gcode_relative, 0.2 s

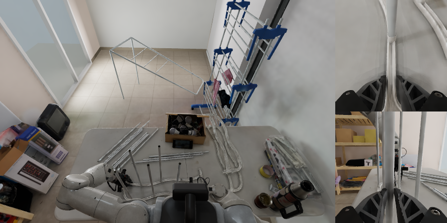R 206 18 139, 5 100 -1, 100 -5 0, 12. L 267 343 13, -1 -53 -85, -100 3 0, 14. Camera -107 80 1196, 68 1 -74, 3 -100 1

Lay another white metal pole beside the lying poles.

T1 G91 G1 X0.3 Y0.2 Z1.3 A-0.1 B0.1 C0.0 S0.0
T2 G91 G1 X0.0 Y0.0 Z0.0 A0.0 B0.0 C0.0 S0.0
